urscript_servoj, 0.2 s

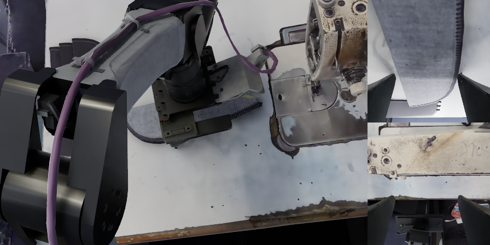R joints -12 86 111 -86 -6 -9, 280 -234 310, 49 0 -87, -1 -100 -1, 87. L joints -22 110 71 -53 1 62, 303 104 14, -4 0 -100, -99 -11 4, 86. Camera 9 2 727, 36 11 -92, -9 -98 -15
servoj([-0.2020, 1.4946, 1.9386, -1.5085, -0.0984, -0.1554]) # right
rq_move(0) # right
servoj([-0.3782, 1.9278, 1.2466, -0.9322, 0.0111, 1.0888]) # left
rq_move(2) # left

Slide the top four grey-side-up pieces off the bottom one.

servoj([-0.3913, 1.9160, 1.2360, -0.9201, 0.0016, 1.0734]) # left
rq_move(0) # left
